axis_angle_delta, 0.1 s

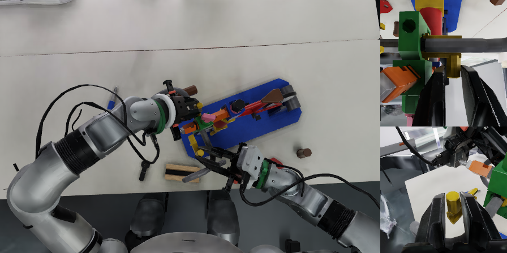R 217 -22 221, 33 94 -9, 93 -34 -16, 13. L 313 -9 217, 28 -65 -71, 92 39 1, 12. Camera 176 -7 862, 15 2 -99, 3 -100 -1

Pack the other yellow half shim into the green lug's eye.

right position: 0.5 -0.5 -0.3; rotation: 0.14 -0.82 0.55 0.5; gripper: 0.0
left position: 0.0 0.0 0.0; rotation: 0.11 0.42 -0.90 0.1; gripper: 0.0
